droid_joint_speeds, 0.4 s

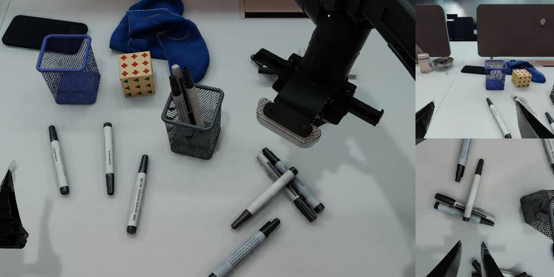R joints 22 118 117 -91 -13 -126, 346 -120 133, -17 20 -96, 56 83 8, 23. L joints 1 2 1 4 2 0, 247 291 159, 100 -3 -1, -3 -100 1, 88. Camera -24 -16 687, 53 3 -85, 1 -100 -2

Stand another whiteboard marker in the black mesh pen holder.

[-0.26, 0.12, -0.13, -0.04, -0.35, 0.09, 0.73, 0.00, 0.00, 0.00, 0.00, 0.00, 0.00, 0.00]
